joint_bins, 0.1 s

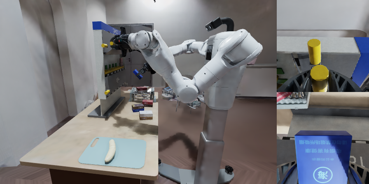R joints 22 -18 -32 -118 -64 -16 46, 531 -272 276, 79 -3 -62, 0 100 -4, 55. L joints 49 -96 -98 -104 -112 25 62, 610 91 497, 87 -50 0, 0 0 100, 20. Camera 317 903 447, 17 -95 -27, -98 -17 0

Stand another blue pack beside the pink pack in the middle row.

120 129 135 131 116 138 122 137 128 128 128 128 128 128 128 47
